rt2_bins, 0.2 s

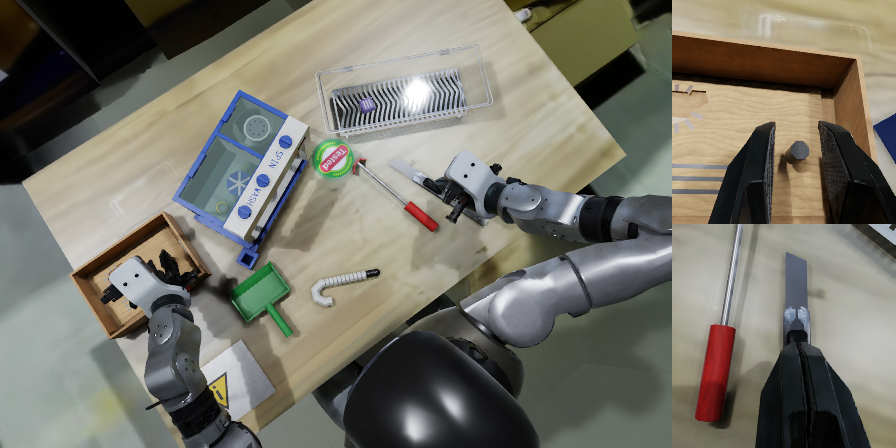R 142 -275 49, 70 9 -71, 13 -99 0, 0. L 415 122 59, 75 -26 -61, -21 -97 15, 23. Camera 149 -13 835, 10 -12 -99, -76 -65 0

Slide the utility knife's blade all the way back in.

0 128 128 126 127 128 128 255 128 128 128 128 128 128 180
